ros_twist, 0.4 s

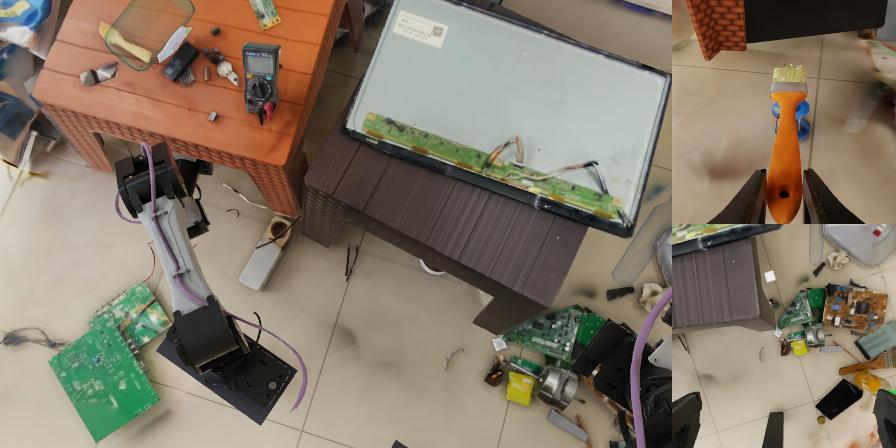R 271 -244 276, 45 0 -89, -1 -100 -1, 90. L 329 582 -247, 86 44 -24, 46 -89 -1, 18. Camera 53 29 1021, 21 14 -97, 56 -83 0

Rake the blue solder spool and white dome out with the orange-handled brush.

right_twist: {linear: {x: 0.000, y: 0.000, z: 0.000}, angular: {x: 0.00, y: 0.00, z: 0.00}}
right_gripper: {position: 0.090}
left_twist: {linear: {x: 0.000, y: 0.000, z: -0.001}, angular: {x: -0.01, y: 0.00, z: -0.01}}
left_gripper: {position: 0.004}
